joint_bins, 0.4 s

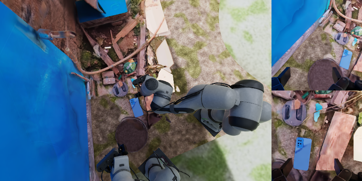R joints 29 11 3 -129 4 144 44, 475 -7 249, 4 7 -100, -28 -96 -8, 88. L joints 5 -64 7 -162 1 125 7, 343 363 502, 47 -2 -88, 2 -100 3, 88. Camera 415 130 1429, 10 -9 -99, -67 -74 0

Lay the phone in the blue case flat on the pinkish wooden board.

147 171 132 148 131 137 159 255 128 128 128 128 128 128 128 255
